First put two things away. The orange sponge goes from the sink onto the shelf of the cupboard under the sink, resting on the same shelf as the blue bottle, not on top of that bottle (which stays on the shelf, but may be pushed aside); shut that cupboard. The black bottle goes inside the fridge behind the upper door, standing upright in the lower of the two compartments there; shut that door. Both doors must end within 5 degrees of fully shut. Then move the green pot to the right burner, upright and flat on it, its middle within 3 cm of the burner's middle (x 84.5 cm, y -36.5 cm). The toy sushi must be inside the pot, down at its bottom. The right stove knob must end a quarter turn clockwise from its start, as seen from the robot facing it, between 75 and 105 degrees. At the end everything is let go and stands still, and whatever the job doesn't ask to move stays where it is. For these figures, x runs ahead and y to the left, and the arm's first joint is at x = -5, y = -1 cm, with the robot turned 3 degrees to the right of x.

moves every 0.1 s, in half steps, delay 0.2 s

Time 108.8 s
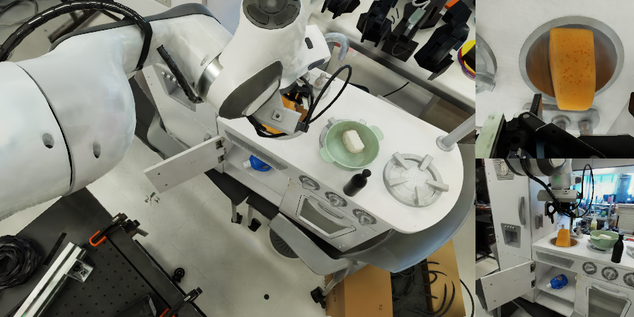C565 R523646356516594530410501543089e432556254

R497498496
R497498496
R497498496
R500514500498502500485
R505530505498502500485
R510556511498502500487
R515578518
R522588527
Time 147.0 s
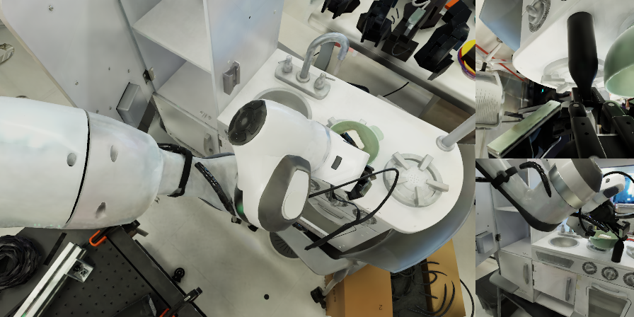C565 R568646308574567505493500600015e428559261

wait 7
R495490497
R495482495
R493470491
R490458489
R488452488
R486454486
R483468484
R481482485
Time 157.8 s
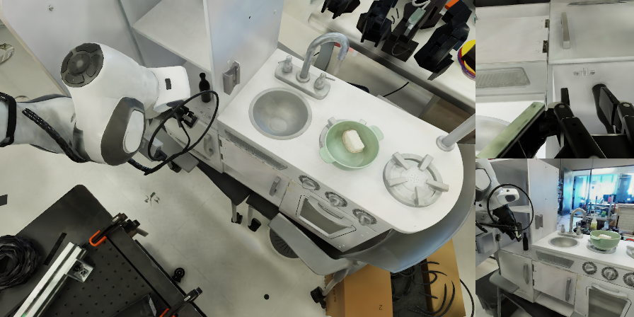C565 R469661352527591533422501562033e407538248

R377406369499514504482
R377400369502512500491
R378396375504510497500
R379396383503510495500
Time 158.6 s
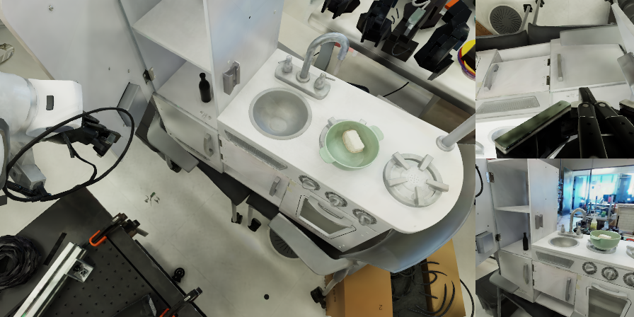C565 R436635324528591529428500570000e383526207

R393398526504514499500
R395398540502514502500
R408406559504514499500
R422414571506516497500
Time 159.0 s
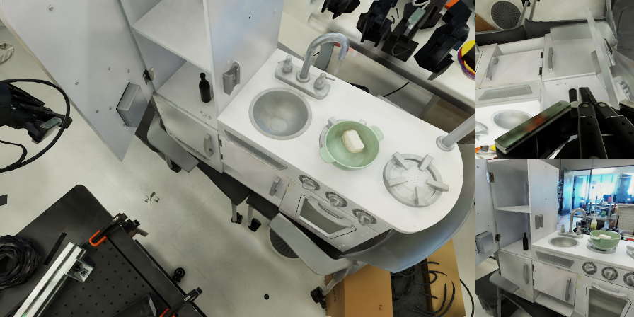C565 R420619325534589531430501572000e375528194

R448434583509516495500
R472452593511516490500
R498472591510516486500
R511486587510516486500
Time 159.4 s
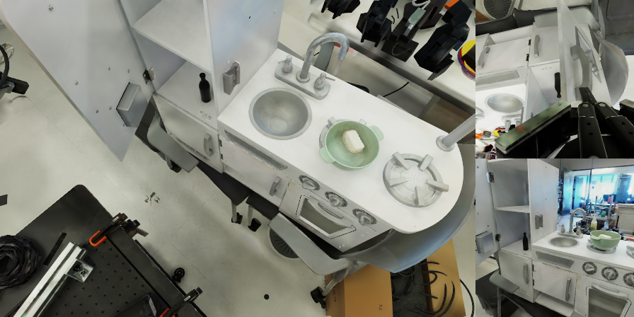C565 R408606334539585535433499575000e373529194

R512496567505512493500
R509500547504508497500
R507498531502506502500
R503496522502506502500
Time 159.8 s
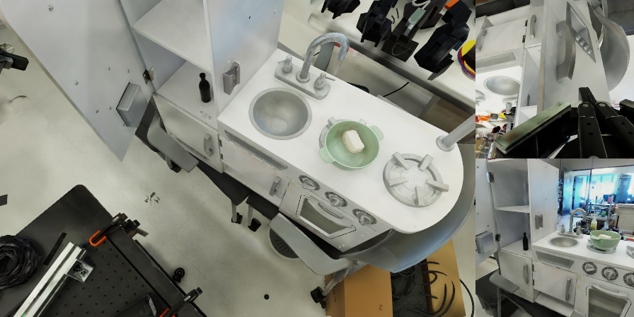C565 R409603343547580537437501578000e372527202

R501496518
R500496516
R500498512
R501500508
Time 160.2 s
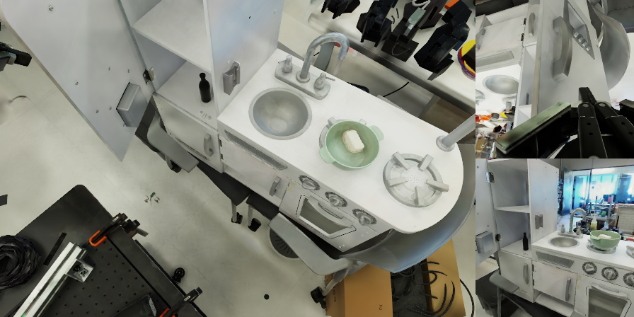C565 R409603345547580537438500579000e373527205

R503502504
hold
hold
R499500494
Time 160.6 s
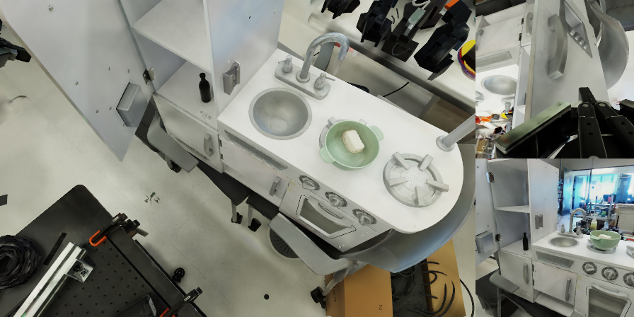C565 R409603347547580537439499579000e373527206

R499498494
R499498496
R499498496
R499498496
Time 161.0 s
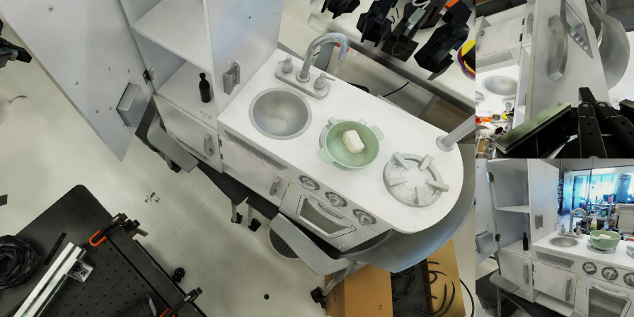C565 R409603347547580536439500580000e374527207

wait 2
R511498494
R525498490
R550500482
R571502475500498502500
R594504469500492502500
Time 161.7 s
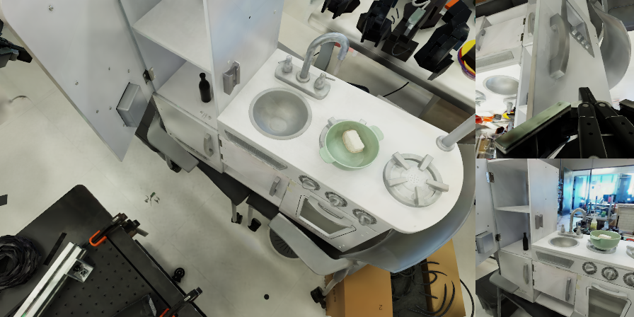C565 R410603347548580536440500580000e374527206

R607504470500488502500
R617506474503484504500
R622506479503482504500
R622508490503478504500
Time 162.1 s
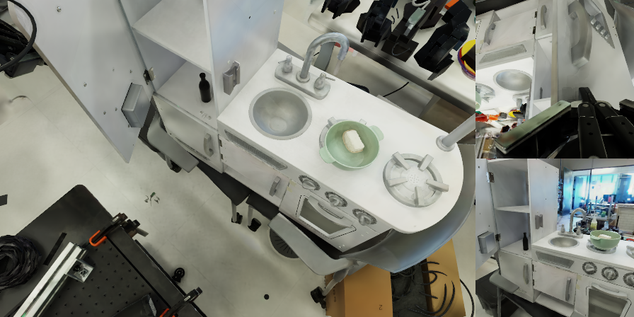C565 R425602343548581534440502580000e375527205

R620510502503474506500
R616512521505470505500
R619514535507468503500
R620512555506464501500
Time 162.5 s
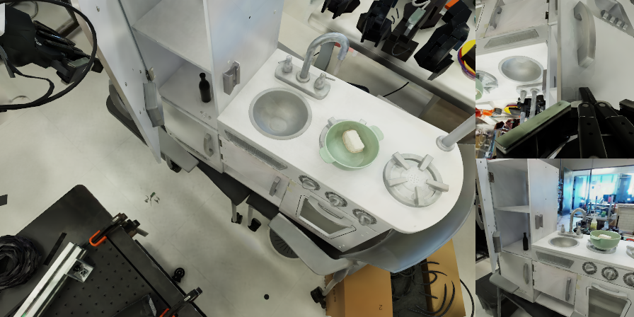C565 R445602340545581538434502575000e379526206

R618508569506460501500
R610506582508458501500
R605504589508458499500
R592504585509462495500
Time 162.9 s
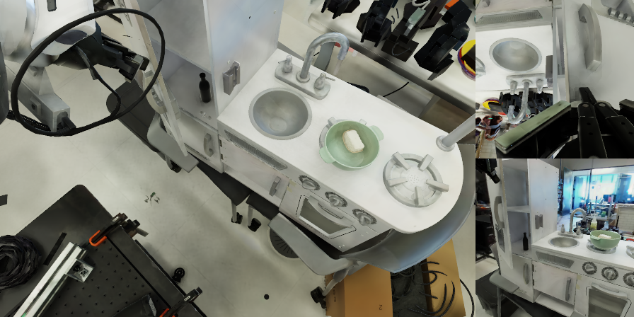C565 R462603343537581545423500563000e387526212

R579502581509468493500
R563502569509474493500
R551500557507480493500
R541498544507486495500
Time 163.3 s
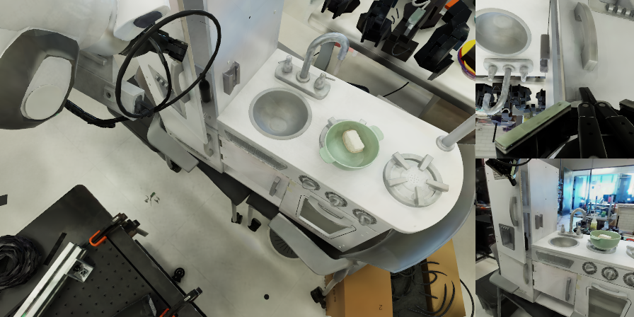C565 R474604352528580553412499548000e394527223

R536496535507488495500
R528498524506492497500
R522498515504496497500
R518500509
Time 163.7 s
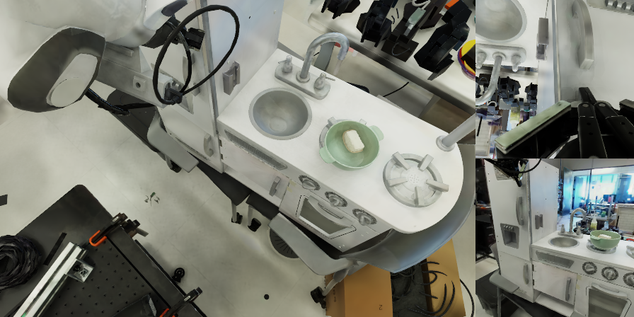C565 R478604358525579557409499541000e397528229

R515500506
R515500504
R515500504
R513502504
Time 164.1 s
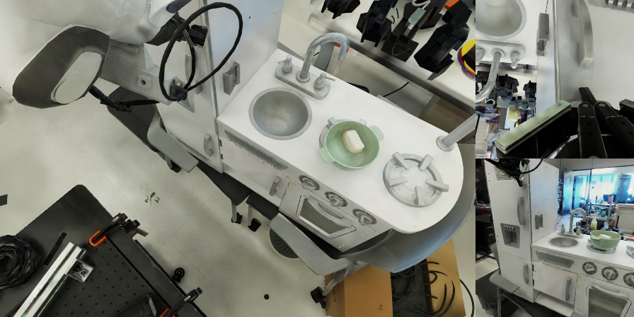C565 R479603359525578557408499540000e397529230

R509502505
R505500503
hold
hold
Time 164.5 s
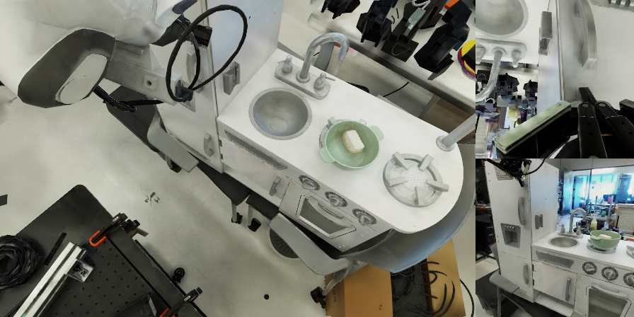C565 R480604359524578558408499540000e398529231

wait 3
R498500484502498498500
R494500471504496497500
R506512446504492497522
R517522423504490497522
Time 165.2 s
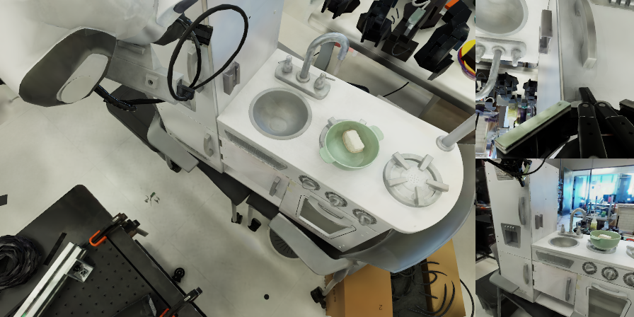C565 R481603360524578558408499539000e398529231

R550540405504490497519
R579554397504492497511
R610570400506494497500
R630582409504496497500
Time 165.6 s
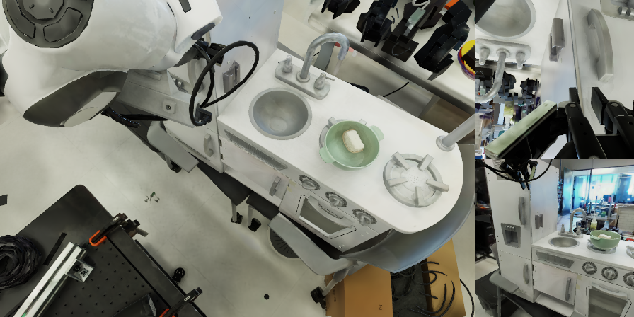C565 R486607352522576561406499535021e398529229

R642592424504500497500
R652594438504502497500
R659592456504506497500
R664590463504508497500
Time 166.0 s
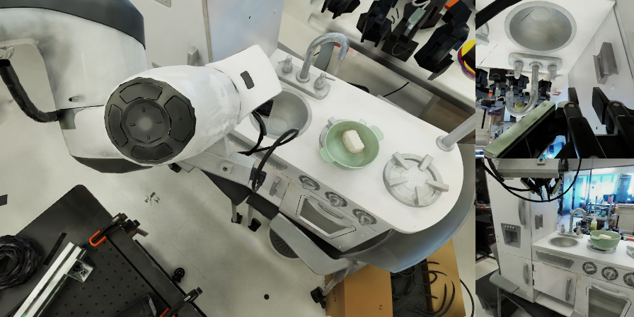C565 R506618336524573564407500536022e404531232

R660588474505514495500
R655586480505518495500
R630574492505518493500
R611564501503520491500
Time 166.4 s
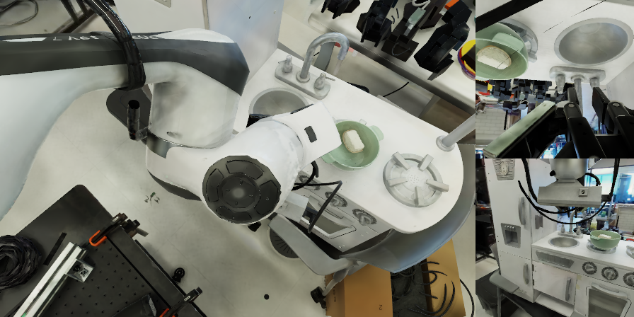C565 R529631327531571563409502542022e415538242

R576538507503514493500
R546518509501508496500
R526502508
R515494504
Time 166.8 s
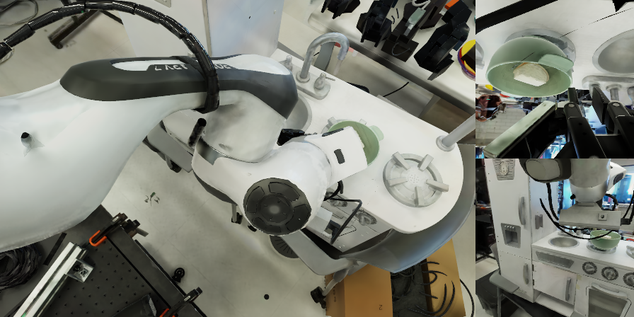C565 R543641326538570561413504549022e424546249

R510494498
R508496497
R506500497
R504500497
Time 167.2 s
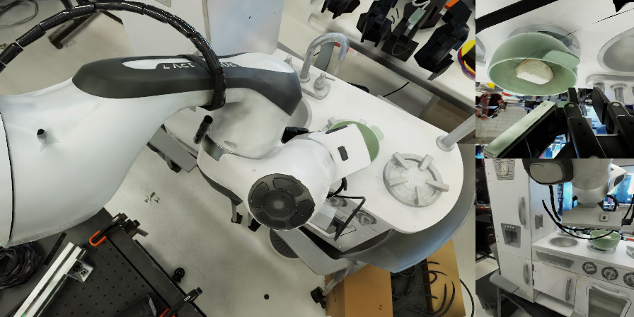C565 R545641327539569561413505549022e426547250

hold
hold
hold
hold
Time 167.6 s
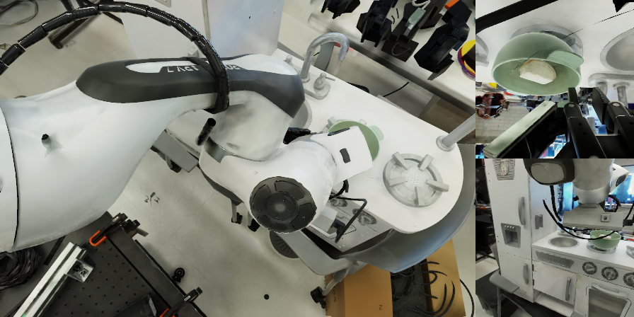C565 R546641327539569561414505550022e426548249

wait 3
R506512511
R514524524498502498500
R523542543
R533558556495502497500
R537562557
R539560555
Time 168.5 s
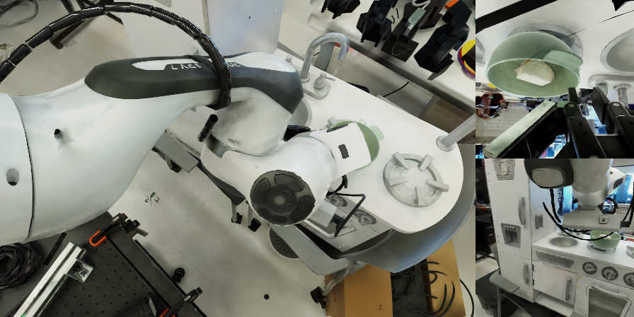C565 R547644330540569561414506550022e428550251

R535544543
R529530534
R521514521
R514504514
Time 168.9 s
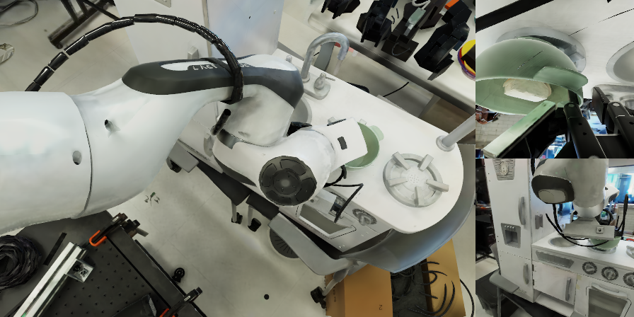C565 R550652337540570560414506550022e432558256

R509500509
R505498505
R505500503
hold
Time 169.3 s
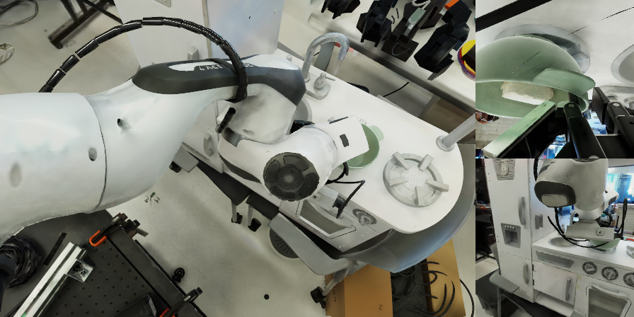C565 R552653339540569560414507550022e433561258

R502502502498500498478
R502502500498500498478
R500502500498500498481
R498500500498500500490
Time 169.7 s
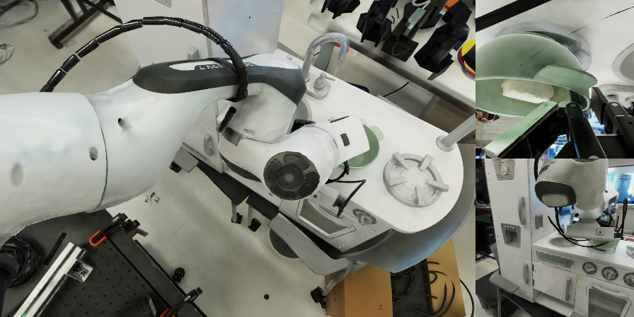C565 R553653339541569560414507551015e433561258

R498500500498500500494
R498500500498500500494
R500500498498500500494
hold
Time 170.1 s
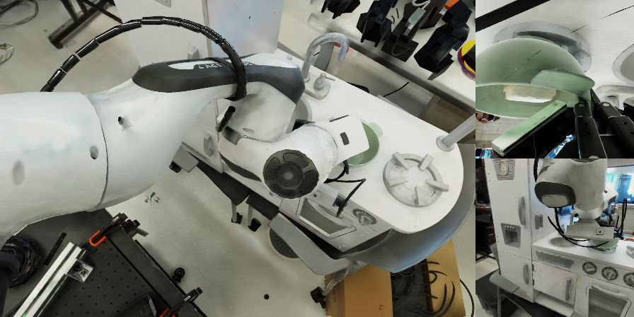C565 R553653339541569559414507551007e433561258

hold
hold
hold
hold
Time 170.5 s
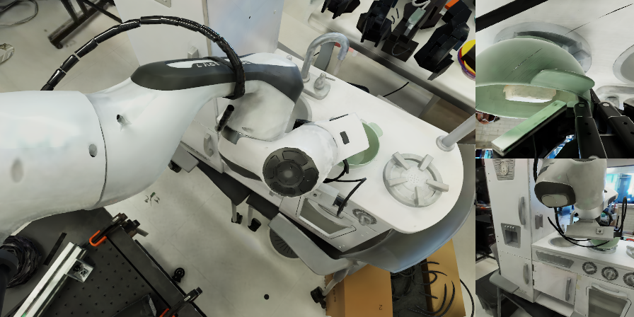C565 R553653339541570559414508551007e433561259

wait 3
R498492500
R498486500
R498476500
R496466503
R496462503
R494460501
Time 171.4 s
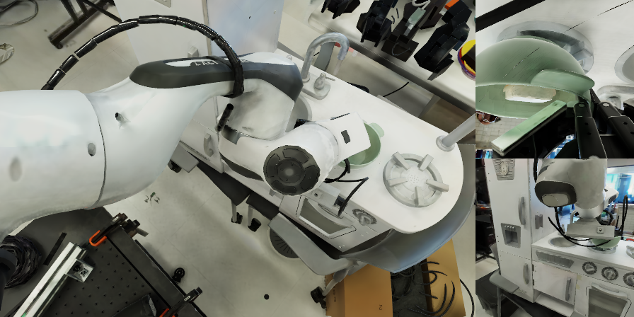C565 R553653339542570558415508551007e433561259

R492470499
R490480500
R488488498
R488492498
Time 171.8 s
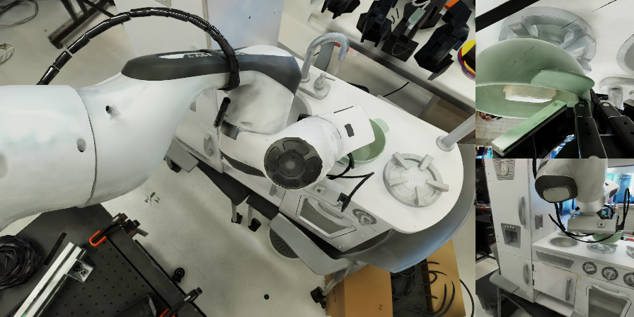C565 R554649339543570558415509552007e432560259

R488492498
R488492498
R489494496
R491496495
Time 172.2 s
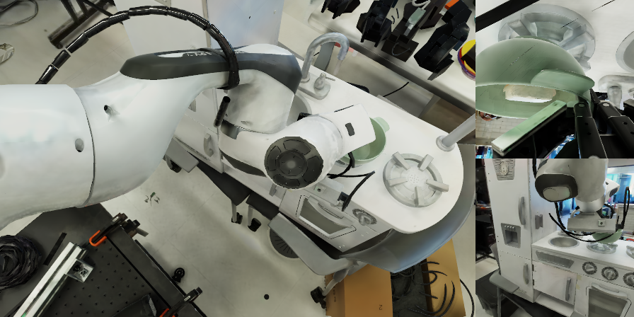C565 R554648339542570558415509551007e432560259

R493500495
R495502497
hold
hold
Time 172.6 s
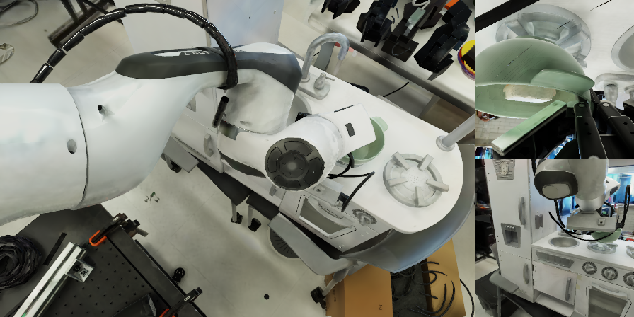C565 R553647339541570559414507551007e431558258

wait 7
R522500499502504500494
R540500494502510500494
R571500485502518500494
R598502481502526502494
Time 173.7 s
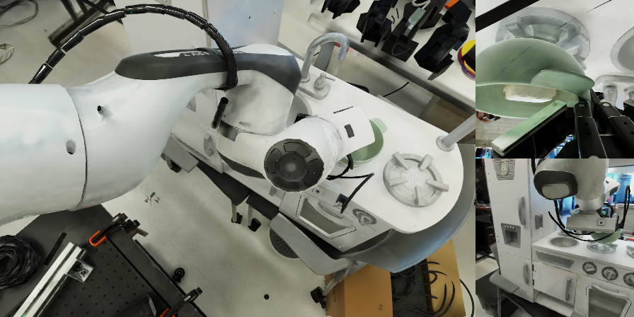C565 R553647338541570558414507551007e431559258

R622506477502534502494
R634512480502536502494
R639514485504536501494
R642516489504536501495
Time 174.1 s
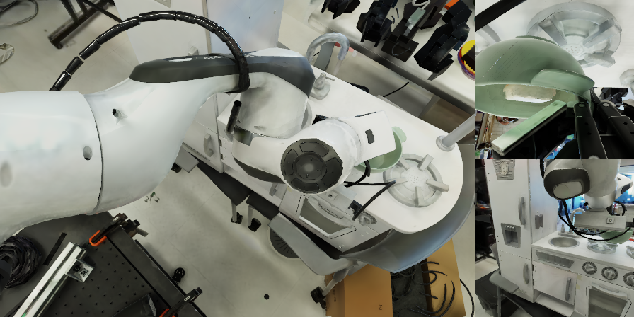C565 R563645333546570554421506561006e434563259

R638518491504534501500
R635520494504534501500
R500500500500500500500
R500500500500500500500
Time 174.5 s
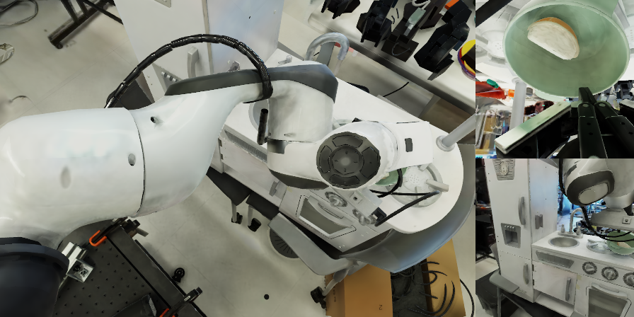C565 R581646328554571545433503574000e440574261

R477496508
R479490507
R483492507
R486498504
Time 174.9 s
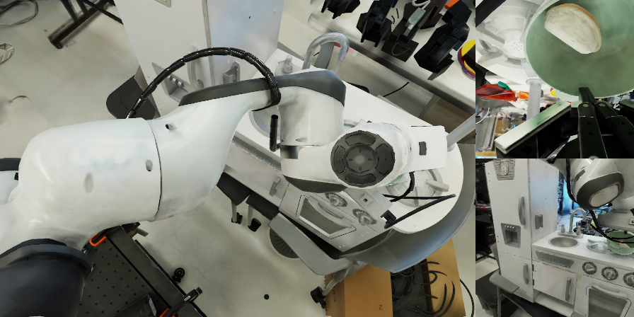C565 R585646326555571543435504576000e443579261

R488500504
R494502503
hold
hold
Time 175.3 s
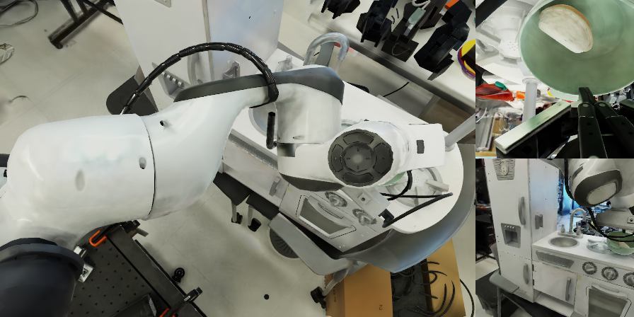C565 R583646327554572544435503576000e442577261

hold
R504498501
R504498501
R493488495502498498522
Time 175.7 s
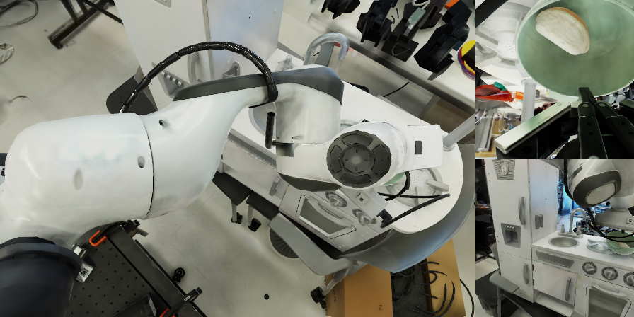C565 R583646327554572544435503576000e442576261

R482480491503496495522
R453476483513486492519
R432476476521480489511
R435482473517482491500
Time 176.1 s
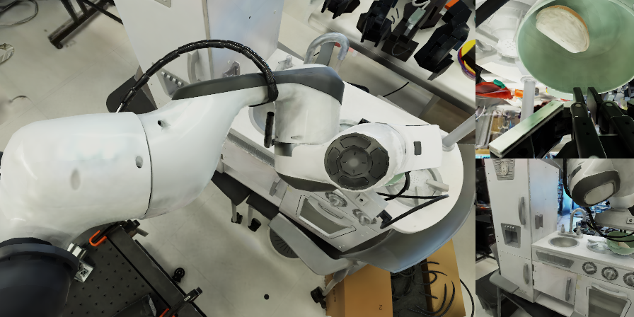C565 R582645327555570546434503575016e441574260

R430488468517478491500
R435490473515480490500
R425502473518476487500
R436502475516478487500
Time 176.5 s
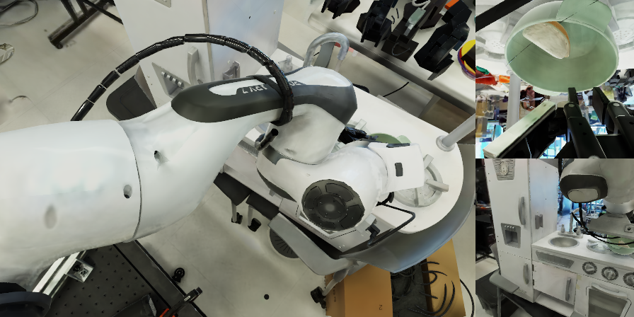C565 R573643325553561558427499568023e440564253

R434508476518476487500
R434510478522474487500
R453504481519480489500
R473498482511488494500
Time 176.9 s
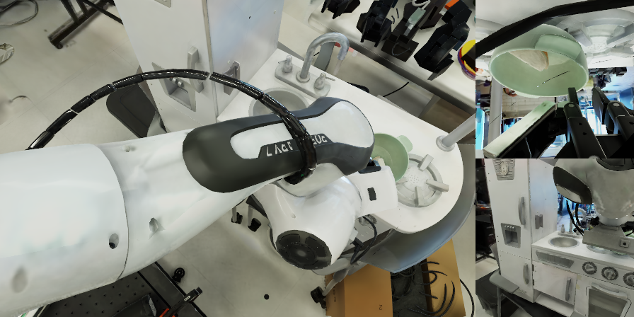C565 R563645323550552569420499560023e440557245

R488490490508494497500
R495486497506496499500
R500488498
R503492495
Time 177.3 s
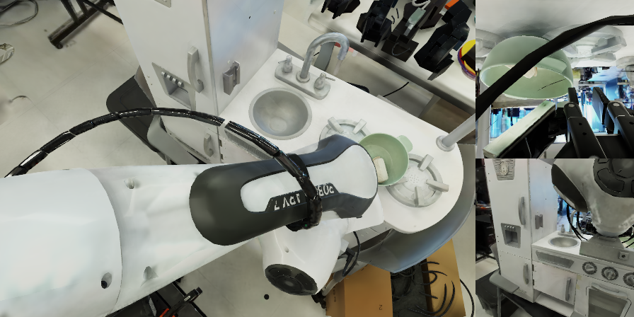C565 R559647321548547574416499555023e439554241

R507496493
R505498493
R504500497
hold
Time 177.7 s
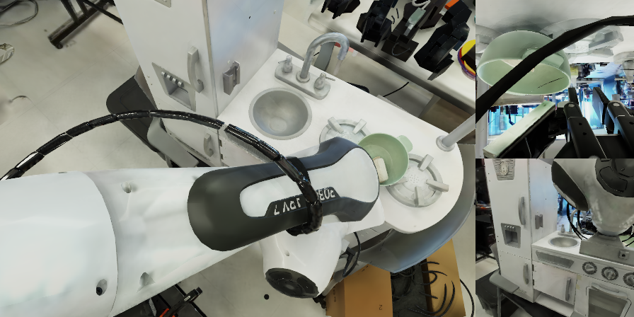C565 R558645321547546575416498554023e439553241

hold
hold
hold
hold
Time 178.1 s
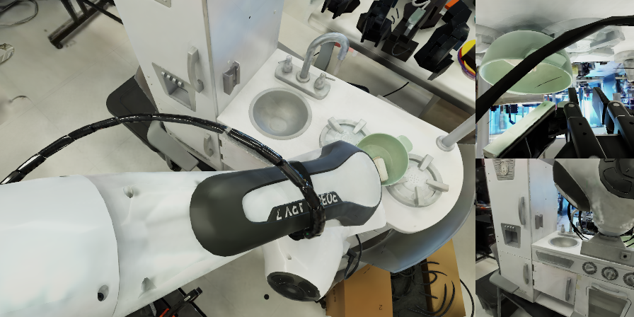C565 R559645320547545576416498554023e439553240

hold
R509506503496500501500
R515510506
R527520518494500503500
R539528528495502505500
R547538541495504505500
R552546549494504503500
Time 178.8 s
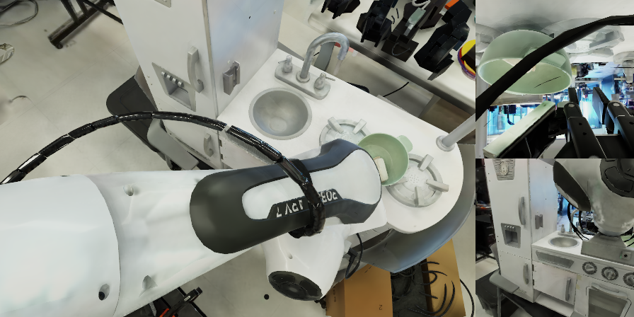C565 R559645321546546576415498553023e440554241

R550546547494506503500
R549544545494506503500
R544534534496506501500
R540528526496506501500
